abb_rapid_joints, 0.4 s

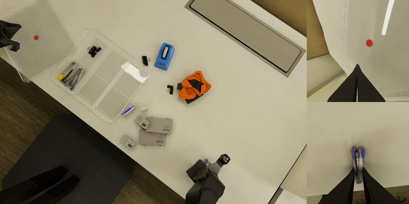R joints -44 59 71 -74 -87 -24 60, 404 -460 18, 1 0 -100, -21 -98 0, 18. L joints 7 -53 -21 92 -26 -35 -17, 431 412 53, 70 1 -71, -71 0 -70, 0. Camera 432 -232 832, 10 7 -99, 60 -80 0
T_ROB_R: MoveAbsJ [-43.5,58.9,71.0,-73.6,-86.7,-24.1,59.6], vmax, fine, tool0;
T_ROB_R: g_MoveTo 17.9;
T_ROB_L: MoveAbsJ [6.6,-53.0,-21.1,91.8,-25.7,-34.6,-17.1], vmax, fine, tool0;
T_ROB_L: g_MoveTo 0.0;

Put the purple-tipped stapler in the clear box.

T_ROB_R: MoveAbsJ [-44.7,60.5,70.5,-76.6,-86.5,-25.5,61.7], vmax, fine, tool0;
T_ROB_R: g_MoveTo 6.6;
